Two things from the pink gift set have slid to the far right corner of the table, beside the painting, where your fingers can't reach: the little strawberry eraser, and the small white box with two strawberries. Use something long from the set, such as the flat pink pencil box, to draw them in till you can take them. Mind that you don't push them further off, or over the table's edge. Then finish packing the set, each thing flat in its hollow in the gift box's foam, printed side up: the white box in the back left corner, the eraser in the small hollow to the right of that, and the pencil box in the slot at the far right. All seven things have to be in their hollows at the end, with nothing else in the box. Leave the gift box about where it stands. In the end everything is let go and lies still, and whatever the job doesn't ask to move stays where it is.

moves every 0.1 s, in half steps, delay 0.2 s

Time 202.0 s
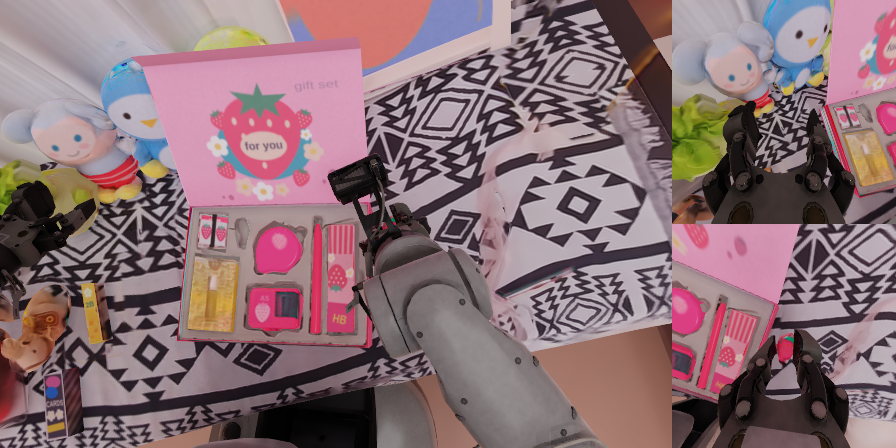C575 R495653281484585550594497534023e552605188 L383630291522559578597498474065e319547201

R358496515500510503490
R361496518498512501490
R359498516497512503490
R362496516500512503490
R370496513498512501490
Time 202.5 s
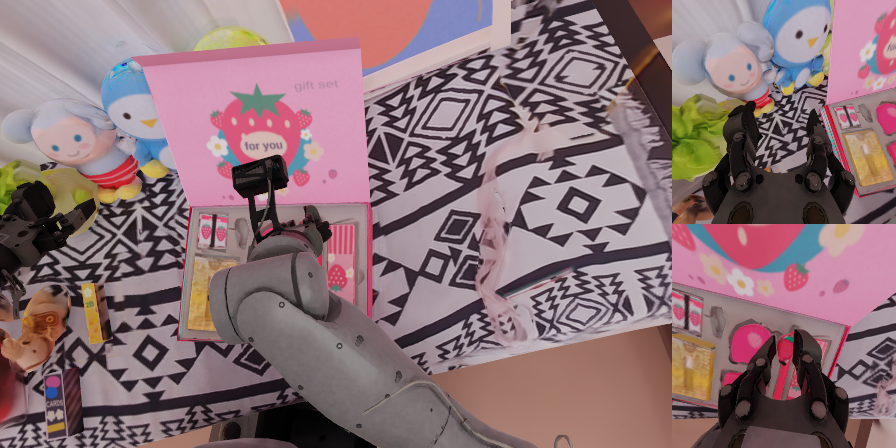C575 R462654283491586550598498521023e525615201 L383630291522559578597498474065e319547201

R393496509497508500490e375494503
R415494511498506501490e389492486
R452502499495506504490
R483500499
hold
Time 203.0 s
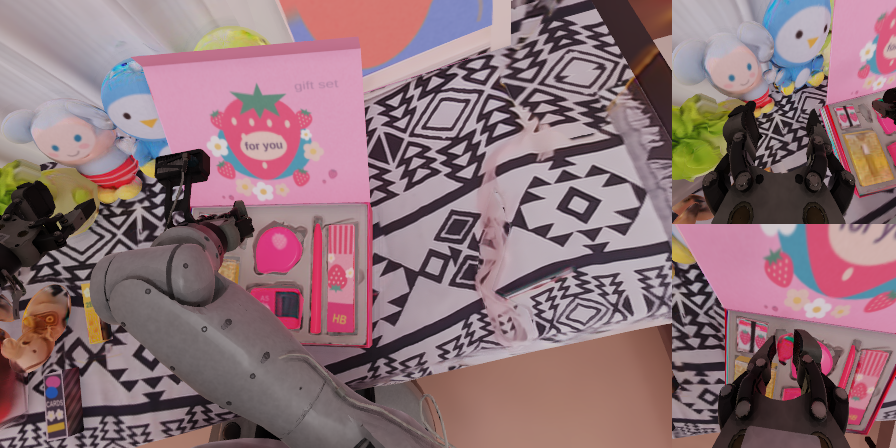C575 R436653285495587550599498512023e499615206 L383630291522559578597498474065e319547201

R504500502
R503500503
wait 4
R502514499496500498490
R505532496487498497490
R502534496489498499490
R501526502e480500485
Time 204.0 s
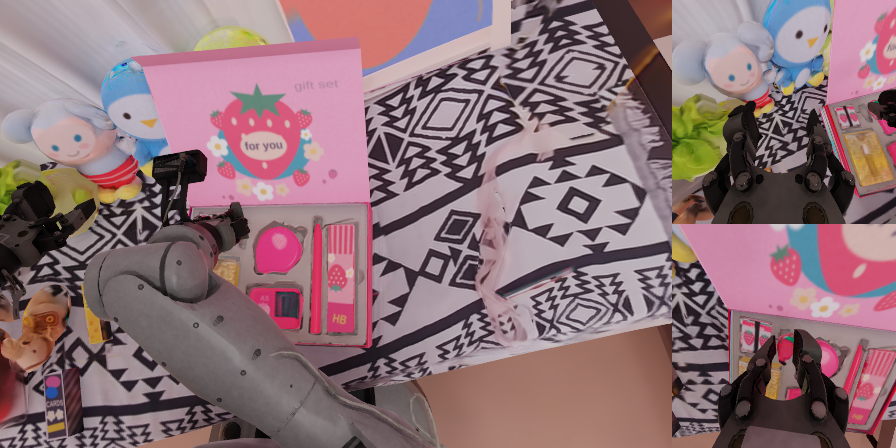C575 R436656285496588547599498512023e496615205 L383630291522559578597498474065e319547201

R499520498e479500481
R496522493
R496514495
R499506496
R497502497
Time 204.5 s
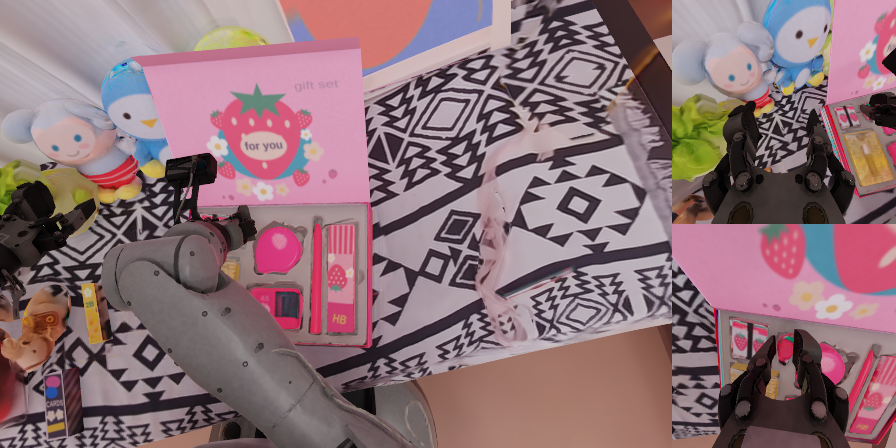C575 R436661285496589545599498512023e494615204 L383630291522559578597498474065e319547201

hold
hold
R499500498497500500514
R499500498497500500508
R500500500500500500505
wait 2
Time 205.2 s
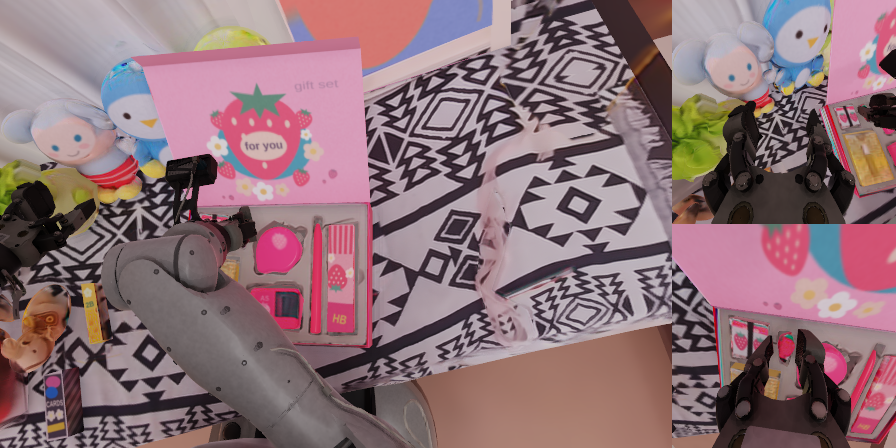C575 R436661285496590544599498512031e494614204 L383630291522559578597498474065e319547201

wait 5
R500482500
R498464501
R504432499508500501500
R512414493517500501500
R521414485525500505500e509514445
